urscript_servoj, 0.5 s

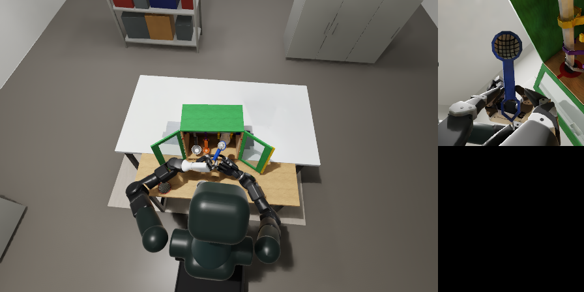R joints -31 -16 28 11 82 18 28, 436 -4 236, -2 61 80, 71 57 -41, 34, tips 21 68 204, 17 121 202, 3 69 135, -20 76 137, -43 84 138. L joints -46 40 -45 -5 116 5 46, 424 19 254, 68 -73 -6, -69 -67 28, 16, tips 7 92 184, 9 131 179, 20 97 133, 42 104 129, 65 111 125. Camera -82 -16 1277, 49 2 -87, 9 -100 2
servoj([-0.5423, -0.2726, 0.4820, 0.2002, 1.4289, 0.3129, 0.4831]) # right
rq_move(164) # right
set_thumb([0.021, 0.068, 0.204]) # right
set_index([0.017, 0.121, 0.202]) # right
set_middle([0.003, 0.069, 0.135]) # right
set_ring([-0.020, 0.076, 0.137]) # right
set_little([-0.043, 0.084, 0.138]) # right
servoj([-0.8116, 0.6949, -0.7847, -0.0834, 2.0160, 0.0796, 0.8105]) # left
rq_move(209) # left
set_thumb([0.007, 0.092, 0.184]) # left
set_index([0.009, 0.131, 0.179]) # left
set_middle([0.020, 0.097, 0.133]) # left
set_ring([0.042, 0.104, 0.129]) # left
set_little([0.065, 0.111, 0.125]) # left

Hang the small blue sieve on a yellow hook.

servoj([-0.5624, -0.2825, 0.5305, 0.2035, 1.4729, 0.2584, 0.4853]) # right
rq_move(165) # right
set_thumb([0.021, 0.069, 0.204]) # right
servoj([-0.8090, 0.6929, -0.7787, -0.0834, 2.0193, 0.0741, 0.8130]) # left
rq_move(255) # left
